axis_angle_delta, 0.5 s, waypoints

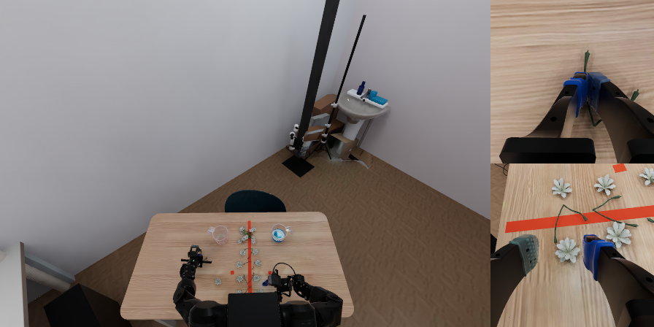R 174 -70 67, 0 85 -53, 99 -7 -11, 41. L 363 287 11, 65 -6 -76, -9 -100 0, 2. Camera -94 13 1249, 69 0 -72, -1 -100 -2

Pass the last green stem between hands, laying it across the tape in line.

right position: -1.3 -0.5 5.8; rotation: 0.70 0.44 -0.56 25.7; gripper: 4.2
left position: -4.1 -6.6 6.9; rotation: -0.92 0.35 -0.19 18.7; gripper: 0.0
